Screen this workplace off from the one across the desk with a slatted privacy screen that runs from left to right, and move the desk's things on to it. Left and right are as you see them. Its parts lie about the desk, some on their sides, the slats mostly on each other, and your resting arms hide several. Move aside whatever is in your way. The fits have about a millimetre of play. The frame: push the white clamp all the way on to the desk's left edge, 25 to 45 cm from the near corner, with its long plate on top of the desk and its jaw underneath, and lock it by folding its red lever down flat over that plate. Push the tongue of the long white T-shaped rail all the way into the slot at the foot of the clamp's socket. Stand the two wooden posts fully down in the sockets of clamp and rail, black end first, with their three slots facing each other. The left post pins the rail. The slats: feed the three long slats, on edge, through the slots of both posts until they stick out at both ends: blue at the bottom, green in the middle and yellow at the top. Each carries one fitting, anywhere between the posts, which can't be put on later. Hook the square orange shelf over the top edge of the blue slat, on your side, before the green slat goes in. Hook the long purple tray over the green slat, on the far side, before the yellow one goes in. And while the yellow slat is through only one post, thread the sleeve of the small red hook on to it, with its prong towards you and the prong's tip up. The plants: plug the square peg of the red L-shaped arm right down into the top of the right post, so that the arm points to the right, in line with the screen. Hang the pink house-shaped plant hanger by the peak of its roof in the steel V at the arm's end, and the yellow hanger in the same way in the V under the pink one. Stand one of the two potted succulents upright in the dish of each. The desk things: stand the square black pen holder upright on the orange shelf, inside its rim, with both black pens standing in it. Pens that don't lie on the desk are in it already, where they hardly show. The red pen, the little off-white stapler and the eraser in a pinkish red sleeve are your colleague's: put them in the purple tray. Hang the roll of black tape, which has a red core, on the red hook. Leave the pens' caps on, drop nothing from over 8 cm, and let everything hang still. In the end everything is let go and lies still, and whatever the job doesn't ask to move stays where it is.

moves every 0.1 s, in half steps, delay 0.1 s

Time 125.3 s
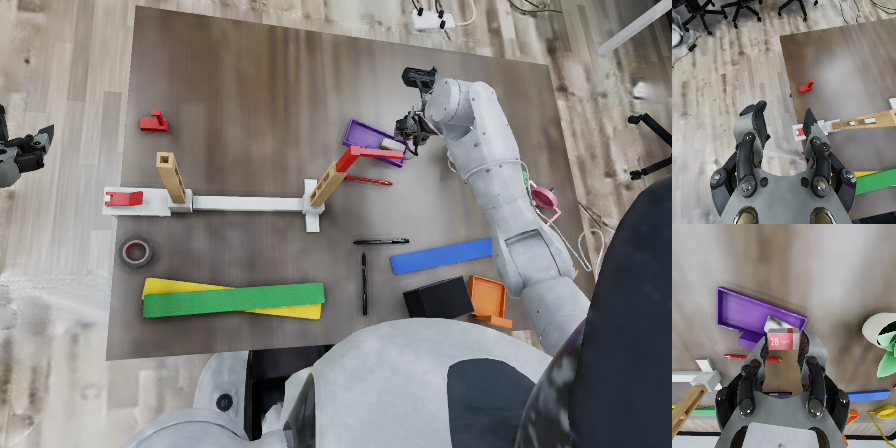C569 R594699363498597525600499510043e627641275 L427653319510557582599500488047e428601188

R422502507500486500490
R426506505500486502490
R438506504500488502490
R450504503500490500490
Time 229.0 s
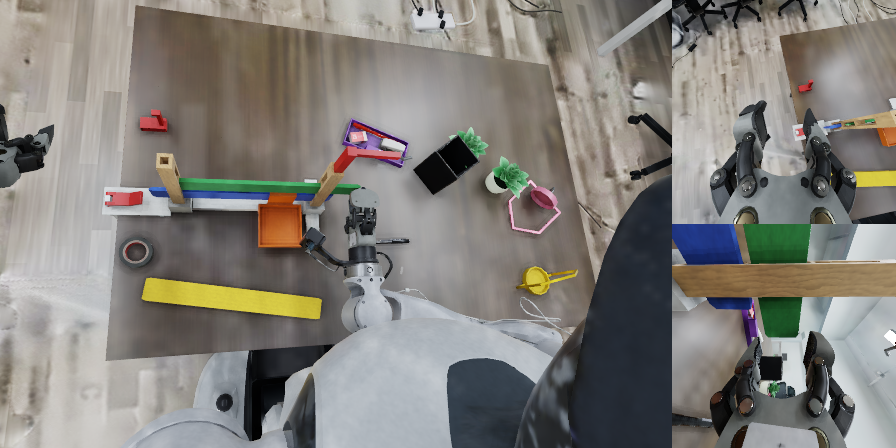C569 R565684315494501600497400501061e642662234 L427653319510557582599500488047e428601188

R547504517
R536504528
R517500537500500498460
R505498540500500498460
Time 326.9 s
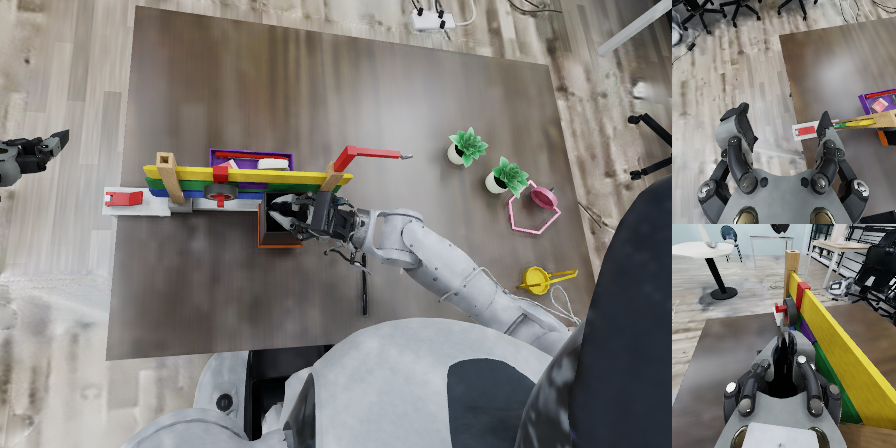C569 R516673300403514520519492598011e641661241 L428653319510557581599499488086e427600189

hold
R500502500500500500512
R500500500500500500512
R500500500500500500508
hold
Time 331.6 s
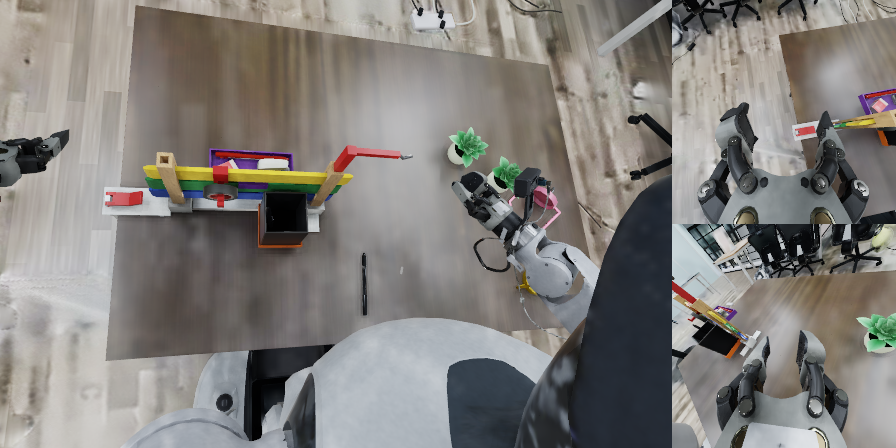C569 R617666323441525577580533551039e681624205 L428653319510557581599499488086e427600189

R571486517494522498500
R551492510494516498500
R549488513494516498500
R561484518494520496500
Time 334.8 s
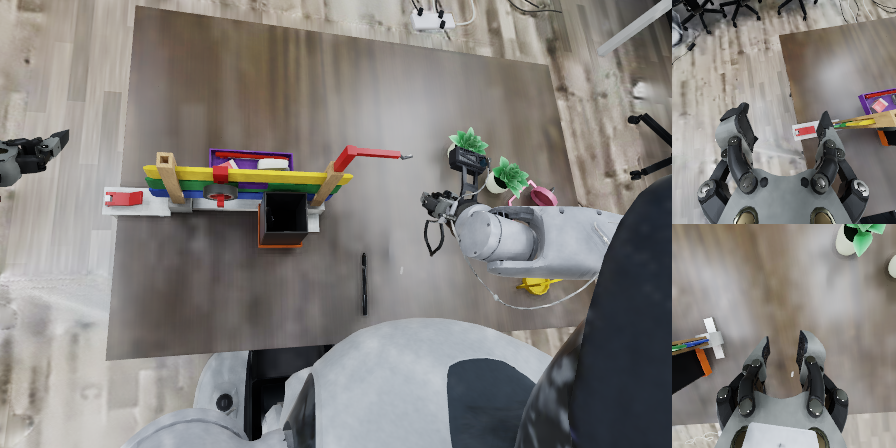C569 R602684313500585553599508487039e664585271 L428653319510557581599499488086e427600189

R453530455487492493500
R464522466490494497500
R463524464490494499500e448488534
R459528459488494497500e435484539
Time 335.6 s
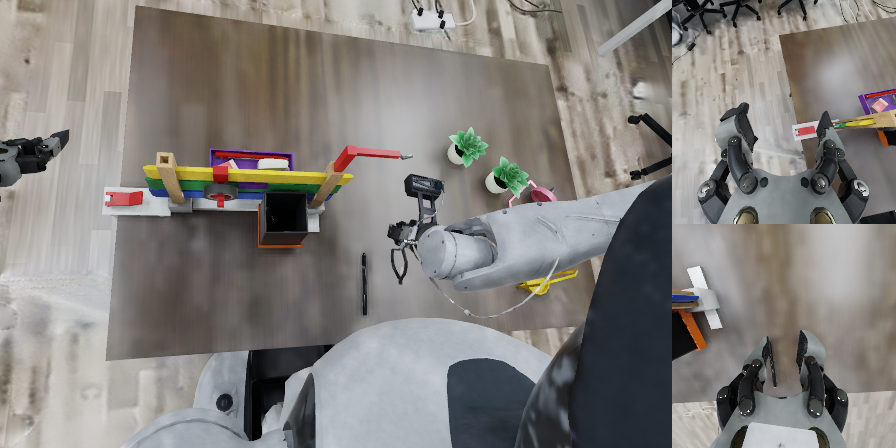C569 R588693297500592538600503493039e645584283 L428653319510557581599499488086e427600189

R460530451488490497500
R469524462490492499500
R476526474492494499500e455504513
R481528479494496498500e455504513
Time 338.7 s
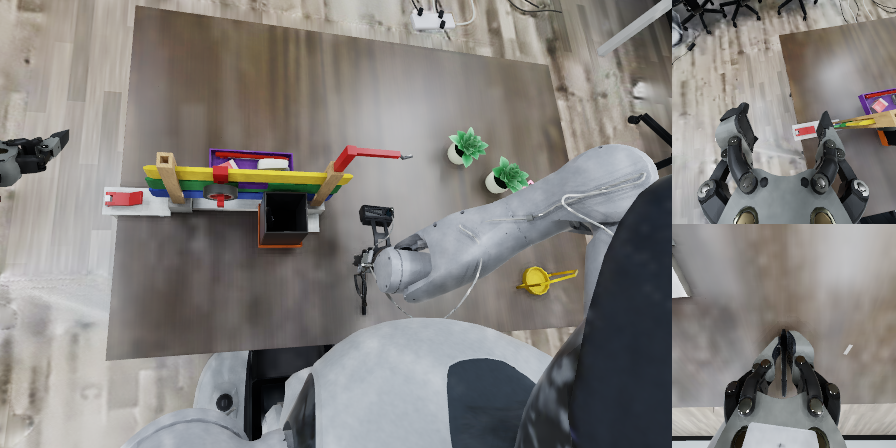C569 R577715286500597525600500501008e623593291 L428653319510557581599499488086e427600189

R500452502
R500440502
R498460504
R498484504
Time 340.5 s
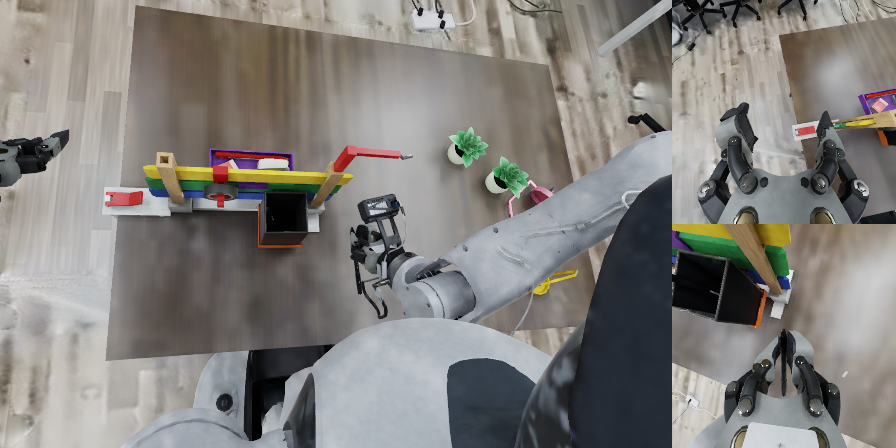C569 R558681294464573558591514539008e624578288 L428653319510557581599499488086e427600189

R461446515529478516492
R463448515529478514492
R463448513527478514492
R461446513527478514492
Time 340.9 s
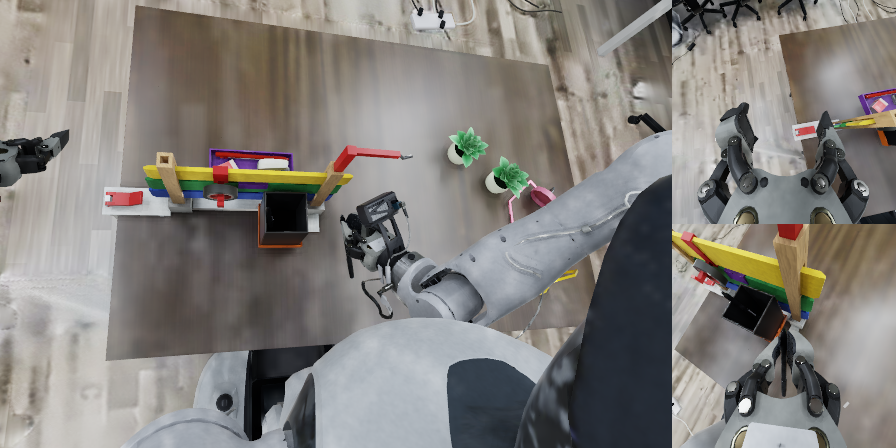C569 R549670297446554565582514556008e624576288 L428653319510557581599499488086e427600189

R461446515529478514492
R461446515529478514492e500496498
R461448517529480514492e504498500
R463448521529480514492
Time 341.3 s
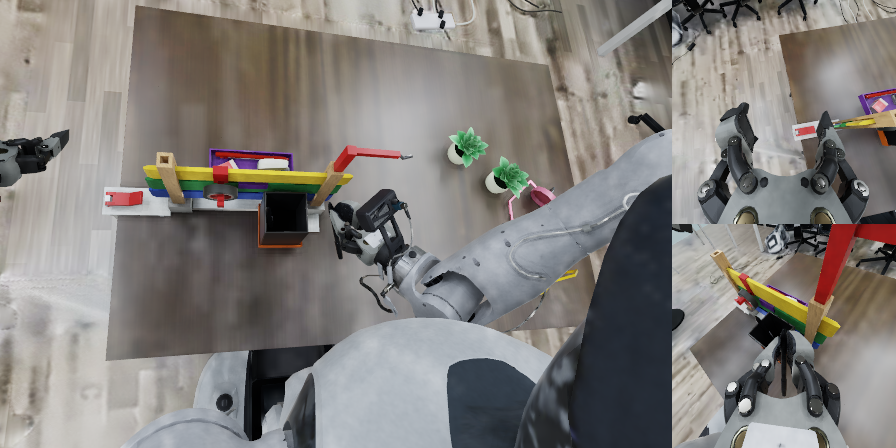C569 R541658299431534564570509571008e622574287 L428653319510557581599499488086e427600189

R463448519529478514492
R461446517529478514492e500496498
R461446517529480514492e506502500
R463448521529480514492
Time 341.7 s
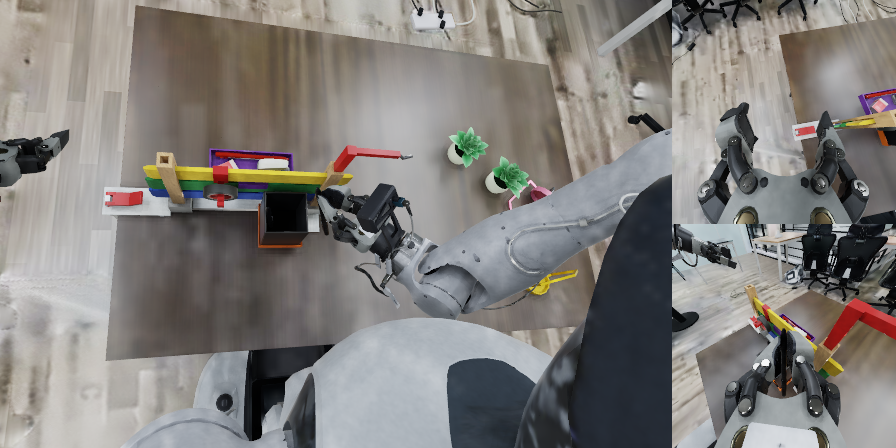C569 R532645302417511555555499583008e621573287 L428653319510557581599499488086e427600189

R461446519529480516492
R459446519529478514492e500504502
R471472512521484509492e506518506
R487498513513494507492
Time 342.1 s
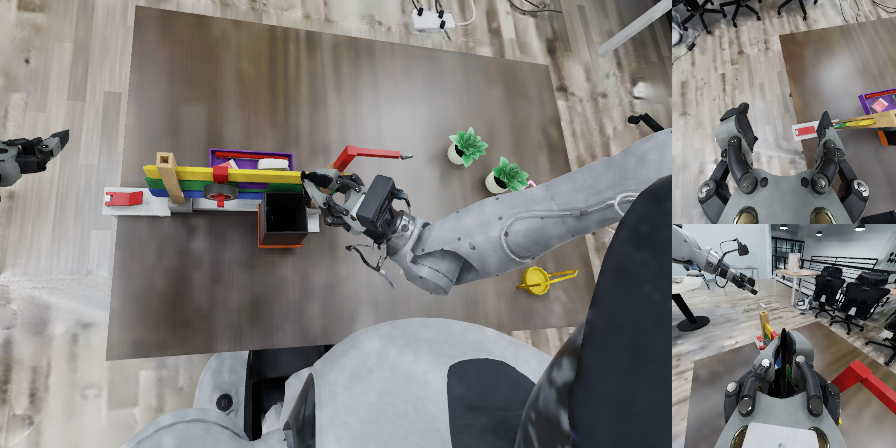C569 R525637305411494545545488589008e621574287 L428653319510557581599499488086e427600189

R490510505508496505492
R492510503504496502492
R496506500e508514503
Re512510501
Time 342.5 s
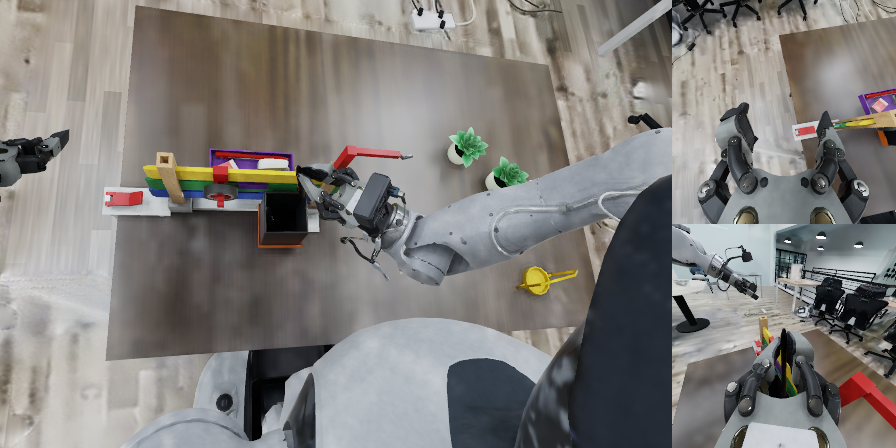C569 R524638305410492542543486589008e621577288 L428653319510557581599499488086e427600189

hold
hold
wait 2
R500518502
R502534502500500498492
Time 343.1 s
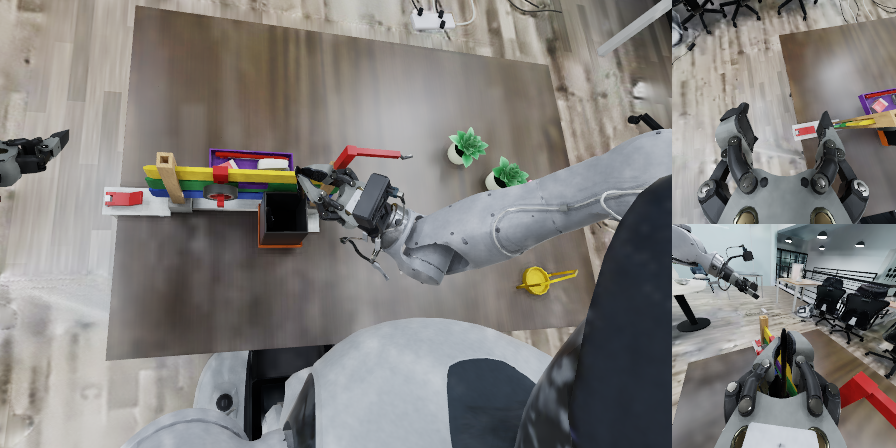C569 R524640306410492543543486589008e622580289 L428653319510557581599499488086e427600189

R502548500
R500550498498498498492e509548509
R500556498e513558509
R504556504
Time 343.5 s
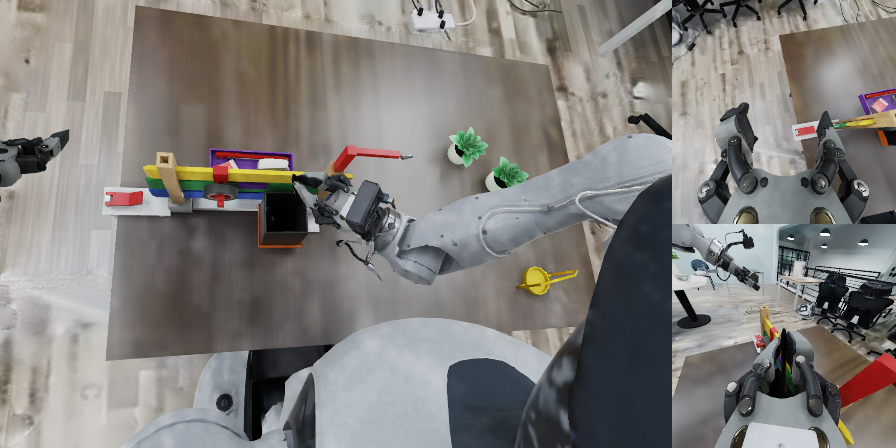C569 R524648306409493542542486590008e621587290 L428653319510557581599499488086e427600189

R502558500
R500560498
R498538496e508542501
R500532496e514540499
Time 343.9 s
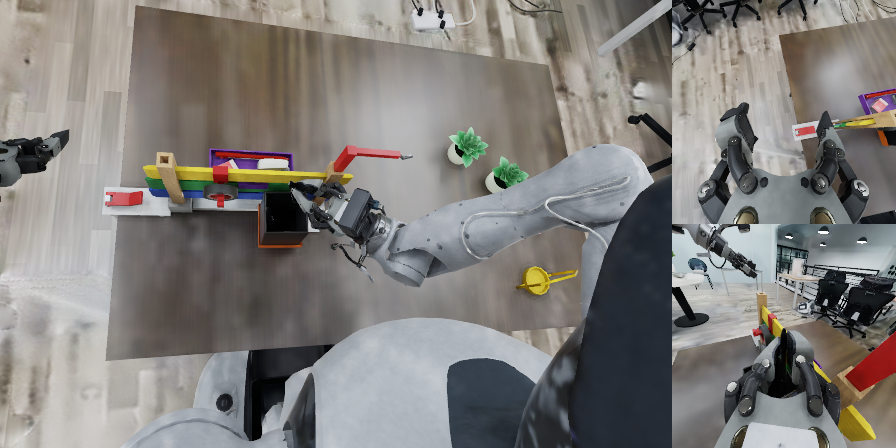C569 R524659306409493542542486590008e621597291 L428653319510557581599499488086e427600189

R502532502
R502536502
R500520498
R498516496
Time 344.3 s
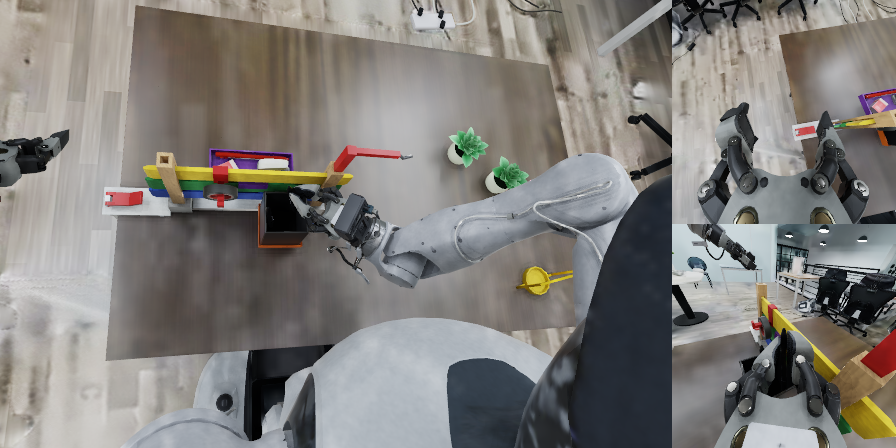C569 R524664306410494543543487589008e623603291 L428653319510557581599499488086e427600189

R498518496e508524497
R500518496e512526497
R502512502
R500512502
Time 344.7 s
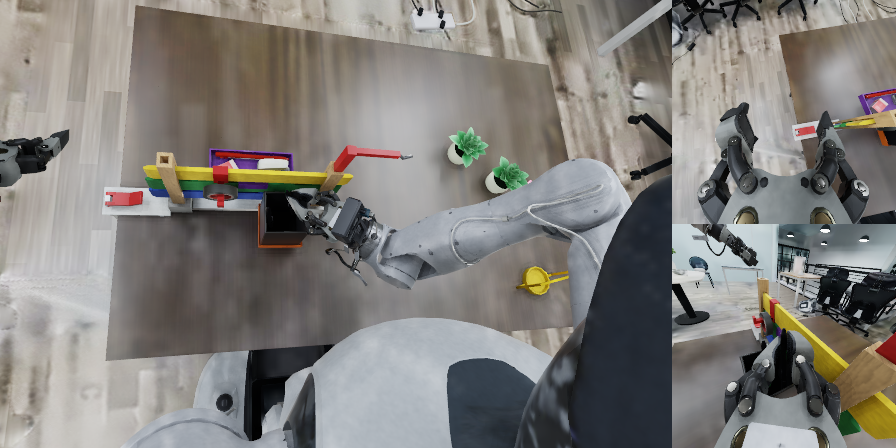C569 R524667306410493542543487590008e623606290 L428653319510557581599499488086e427600189

R500514500
R500514498
R498512496
R498506496
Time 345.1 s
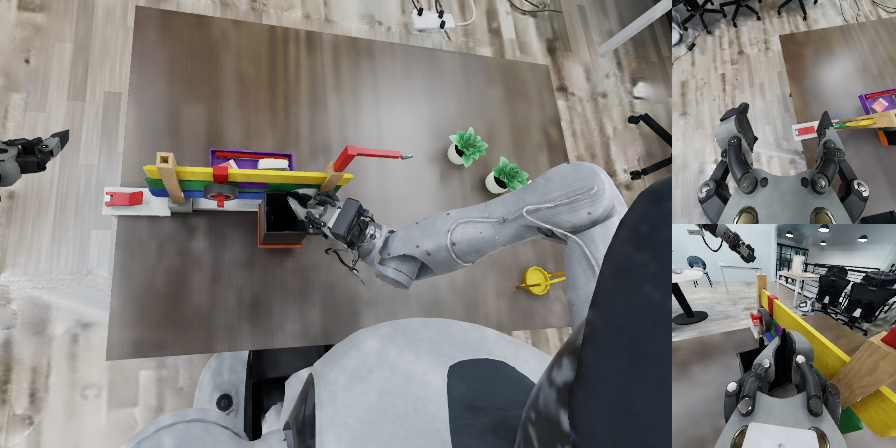C569 R524670306410494543543487589008e623608290 L428653319510557581599499488086e427600189

R498502496
R498500496
R498500496
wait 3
R500500498500500500514
hold
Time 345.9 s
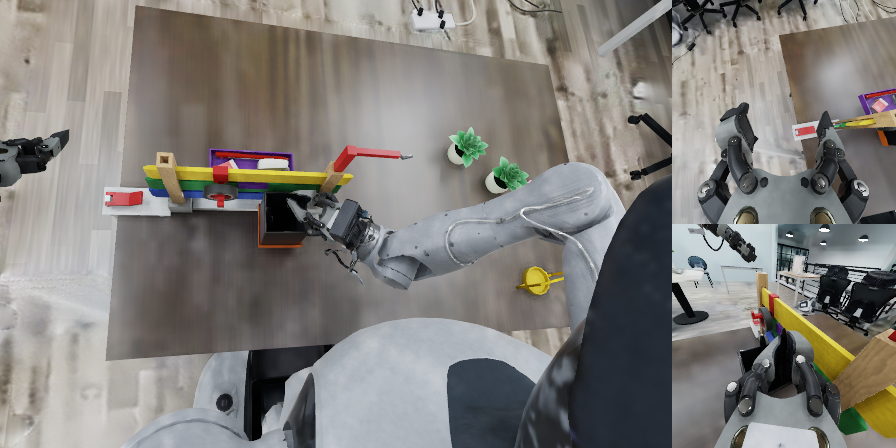C569 R524670306410493542543487589010e623609290 L428653319510557581599499488086e427600189

hold
R500500500500500500491
R500500500500500500489
R500500500500500500493
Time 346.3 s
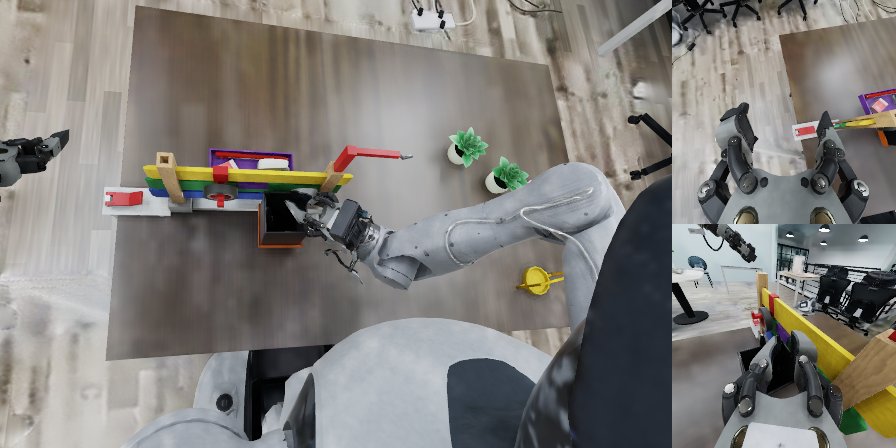C569 R524670306410493542543487589011e623609290 L428653319510557581599499488086e427600189

hold
hold
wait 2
R500500500500500500513
R500500500500500500513
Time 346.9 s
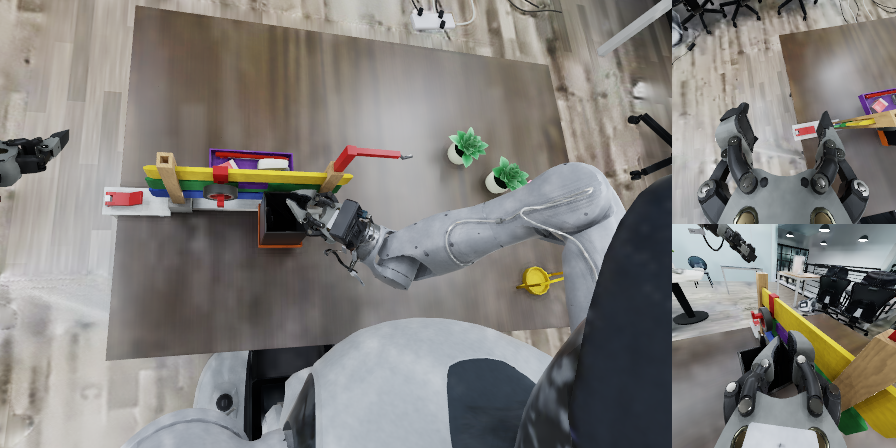C569 R524670306410493542543487589018e623609290 L428653319510557581599499488086e427600189

R500500500500500500508
hold
hold
hold
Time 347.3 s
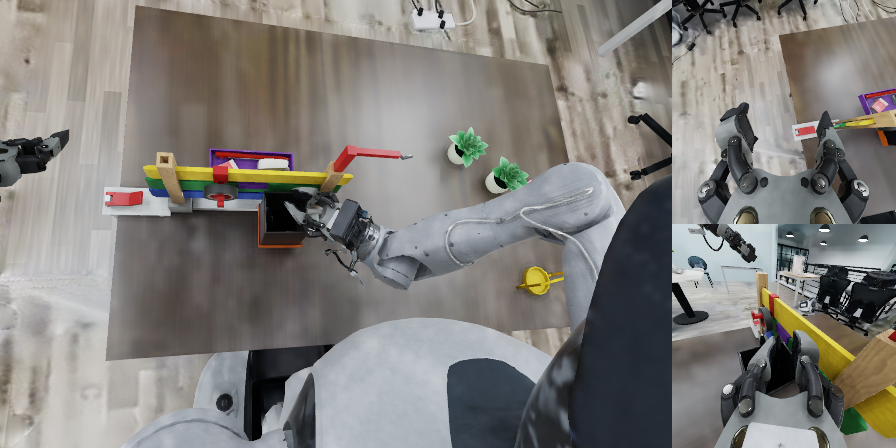C569 R525670305410493542543487590022e624608290 L428653319510557581599499488086e427600189

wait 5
R523502488
R545504479
R565510483500500494500
R574512491501500490500e563486490
R572510497503500490500e567486487
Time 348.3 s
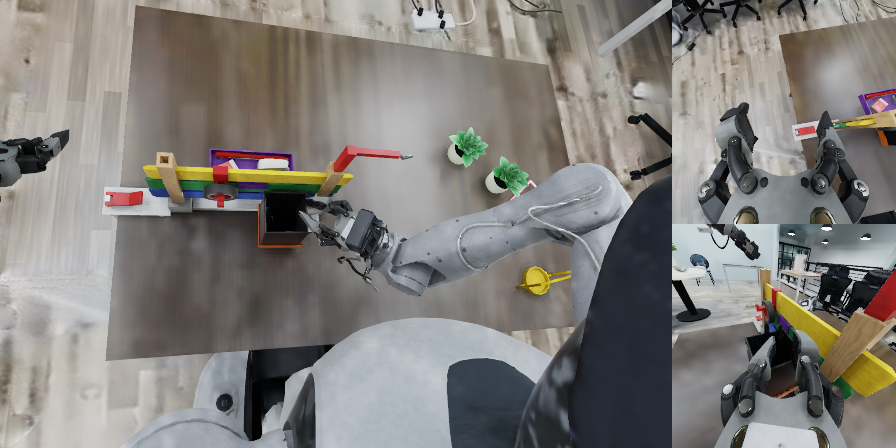C569 R534671301408496540540485590023e629607289 L428653319510557581599499488086e427600189

R577514505501502488500
R577516509503502484500
R577516509503500482500
R553510506501500488500
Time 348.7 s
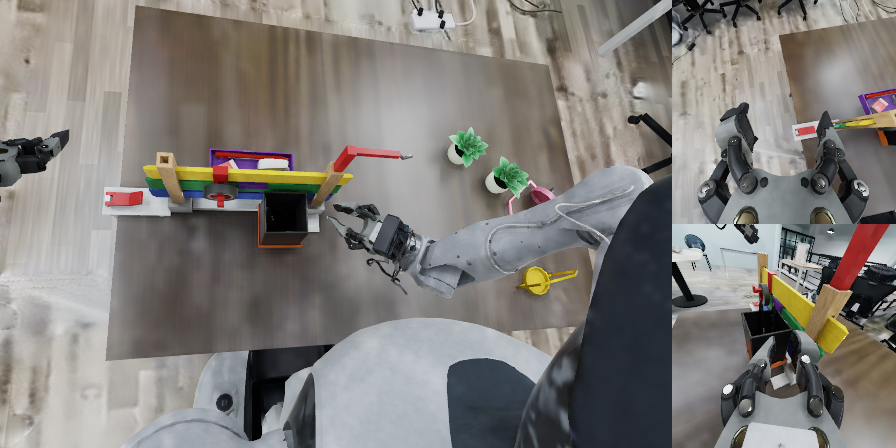C569 R550674302408505540538479590023e640601287 L428653319510557581599499488086e427600189

R553510506501500488500e539478487
R564514504501498484500e545474483
R579516511503502482500
R555508510503502488500
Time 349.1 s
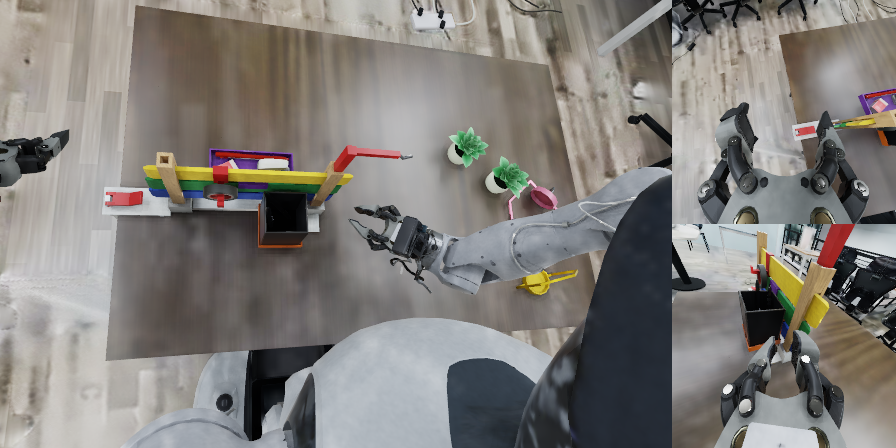C569 R561677302409513539535474590023e645596285 L428653319510557581599499488086e427600189

R553510506501502488500
R562512504501500484500
R575516507501500482500
R553510506501500488500e525478484
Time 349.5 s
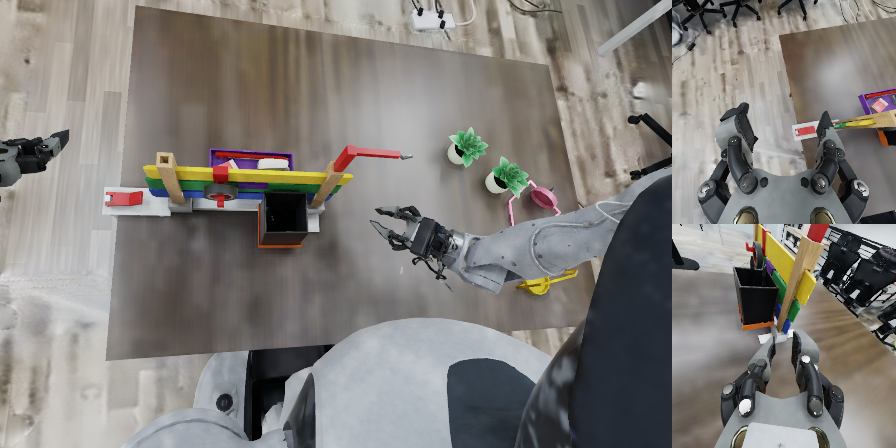C569 R573680303410523538531470590023e650590282 L428653319510557581599499488086e427600189

R555510506501502486500e527478482
R567512507499502484500
R575514509499502482500
R553510508501502486500
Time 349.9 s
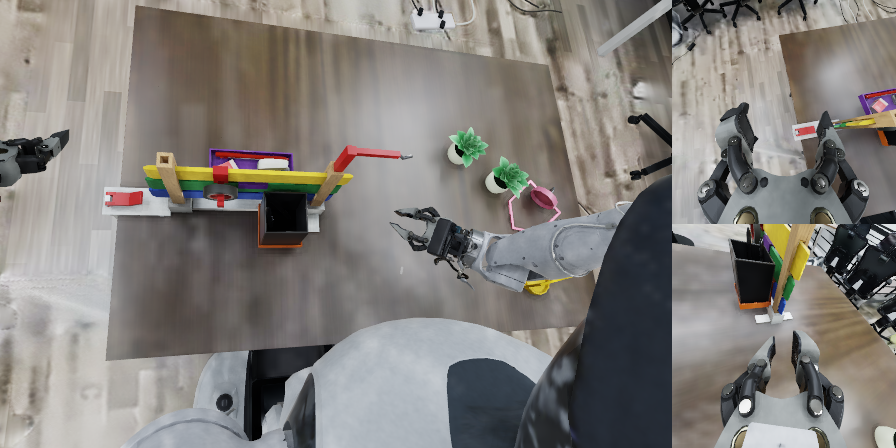C569 R584682303413531538528468590023e653586280 L428653319510557581599499488086e427600189

R553510506501502486500
R564514504499500482500
R577516507499502480500e519474481
R553510508501502486500e519482483
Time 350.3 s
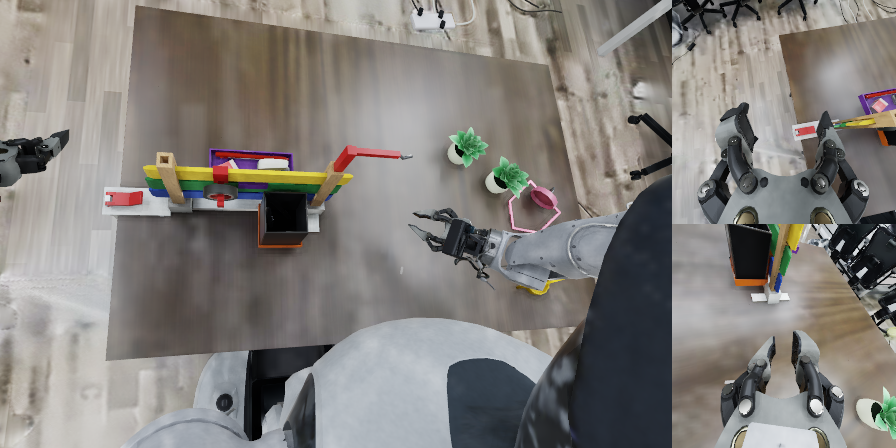C569 R597685304418542538524465590023e654581278 L428653319510557581599499488086e427600189

R553508508501502486500
R565512506499502482500
R577516507499502480500
R552510504499502486500
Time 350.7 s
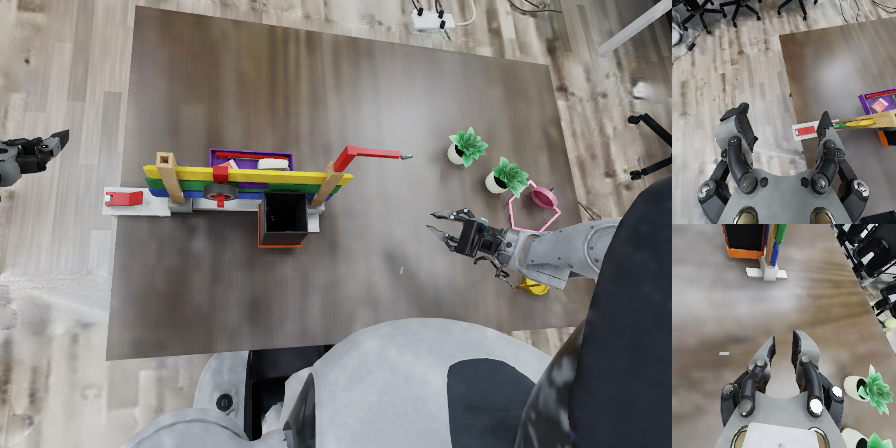C569 R609687304424551539521463590023e655577276 L428653319510557581599499488086e427600189

R552512504499502484500
R562514504497502482500
R575516507497502480500e507484487
R553510506499502486500e509488489
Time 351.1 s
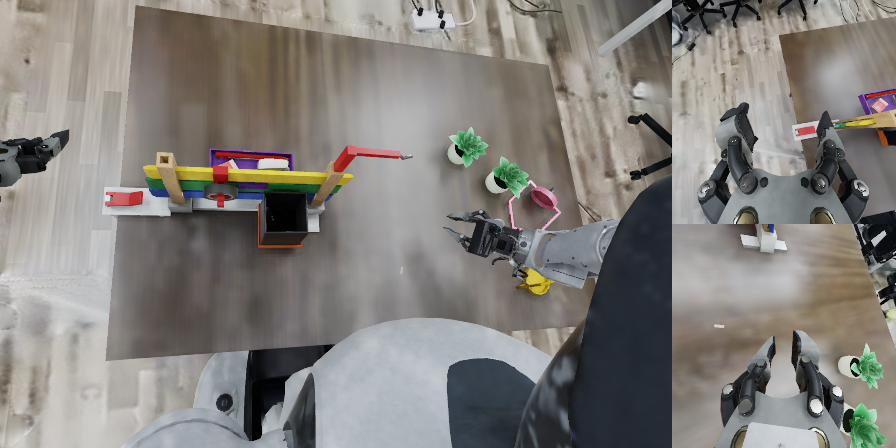C569 R620690305430560538518463591023e655575275 L428653319510557581599499488086e427600189

R553508506499504486500
R564514504495504482500
R577516507494504478500
R553510506499502484500
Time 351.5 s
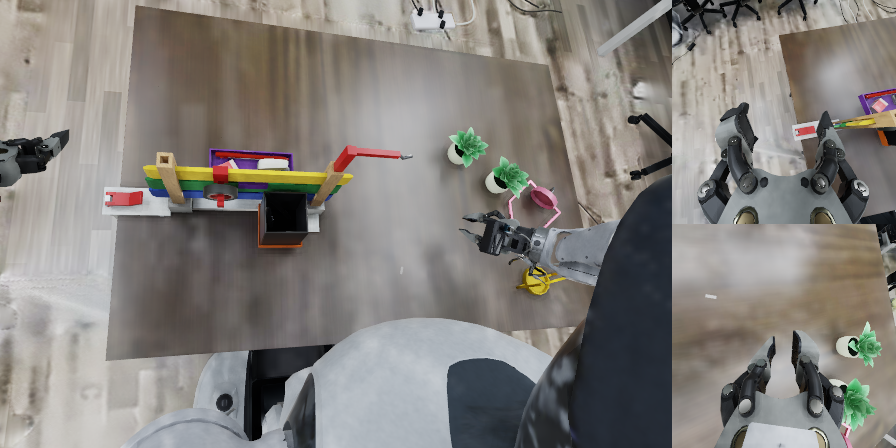C569 R632693305438569538516464592023e655573275 L428653319510557581599499488086e427600189

R552510504497502484500
R564514504495502482500
R577514505494504478500e506496494
R552510502497502484500e508496493
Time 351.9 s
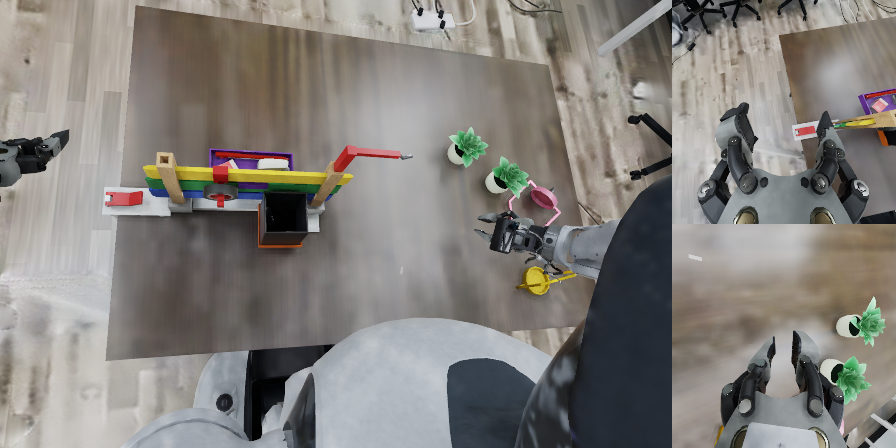C569 R645696306449578537513465593023e655572275 L428653319510557581599499488086e427600189

R551508507497504486500
R564514504495504482500
R577516505495504480500
R552512502495504486500
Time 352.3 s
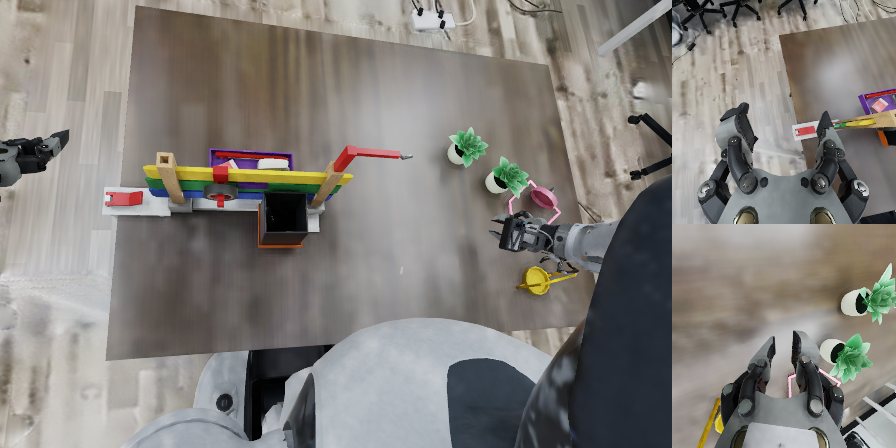C569 R656698307457583535512466593023e655572275 L428653319510557581599499488086e427600189

R552512502495504484500
R564514502493504482500
R577516505493504480500
R554512504495504484500
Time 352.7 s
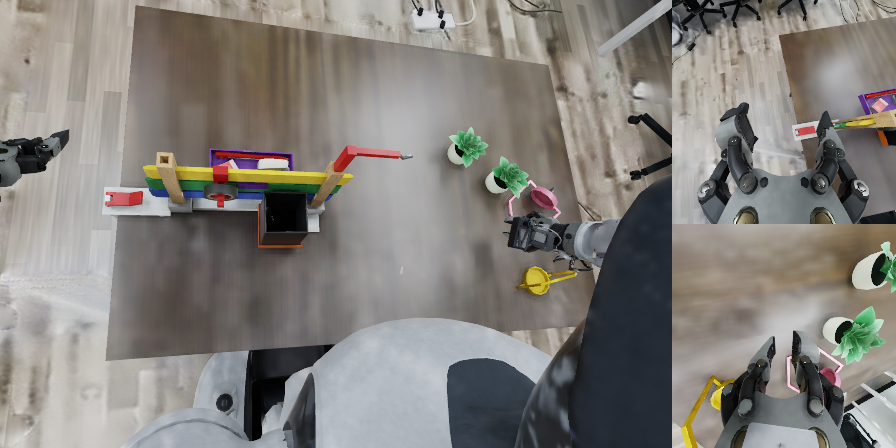C569 R669701307469590532511470595023e654574276 L428653319510557581599499488086e427600189

R552510502493504484500
R564514502491504483500e508510499
R573514505493504480500e510514499
R550510503495504488500
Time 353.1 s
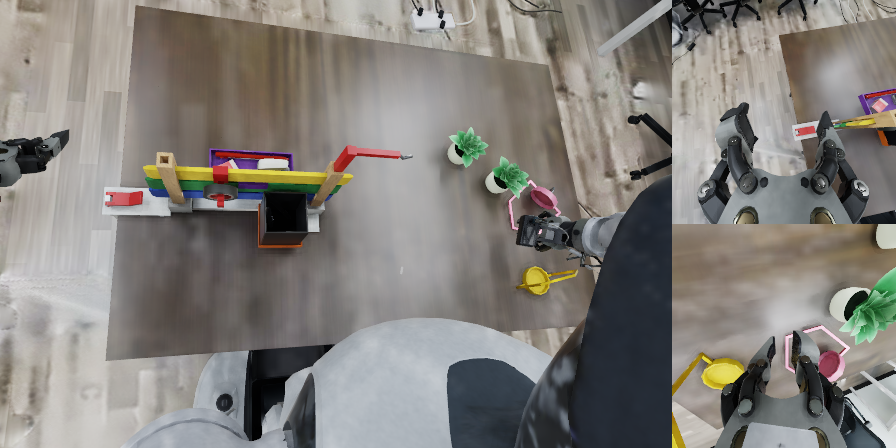C569 R681703308481594528510474596023e654576276 L428653319510557581599499488086e427600189

R542510501495504490500
R544510499495504488500
R540510499495504490500
R532508500495504492500
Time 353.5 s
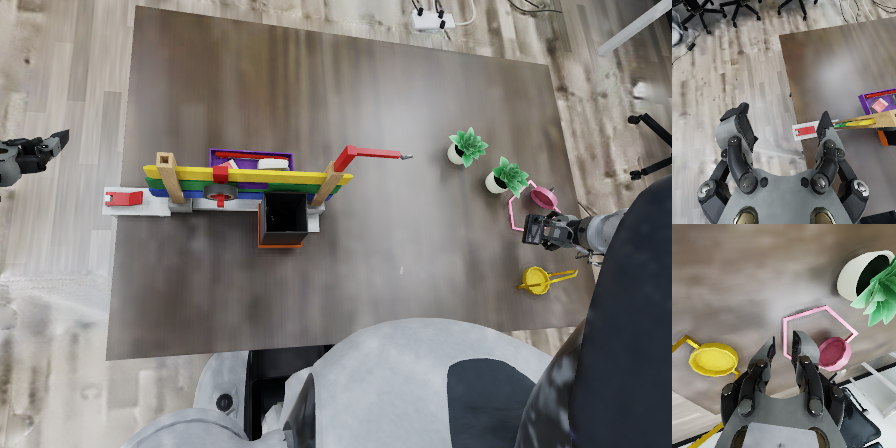C569 R687704308487596525510476597023e655578277 L428653319510557581599499488086e427600189

R526506500495502492500
R520506501498502494500
R518504501498502496500
R516504499498502496500
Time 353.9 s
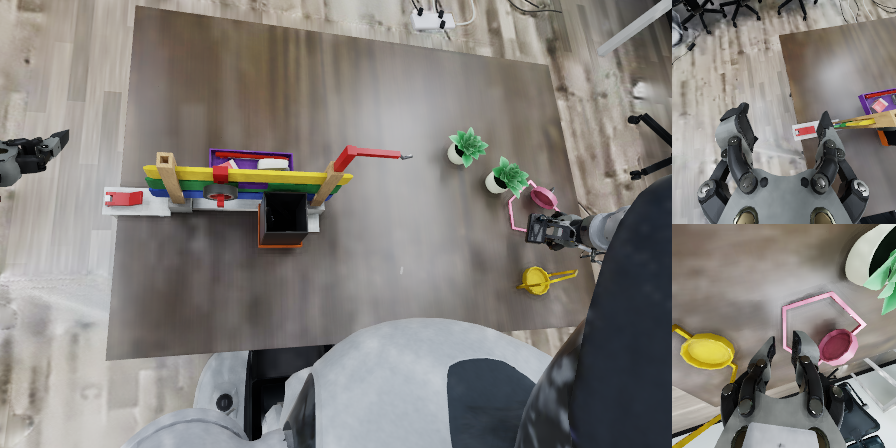C569 R692705308491597523511478597023e655580277 L428653319510557581599499488086e427600189

R516504499
R518504499498502496500
R514504499
R508502499
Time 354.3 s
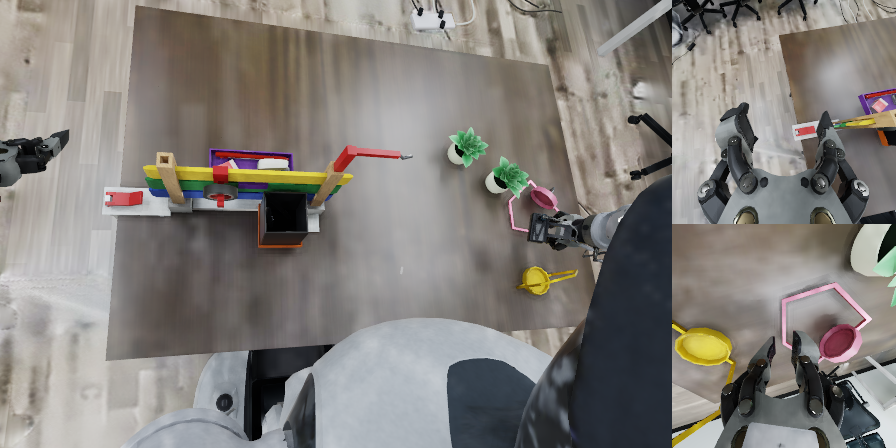C569 R694706308493597522511479597023e655581278 L428653319510557581599499488086e427600189

hold
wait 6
R498520504
R496540506
R494546504
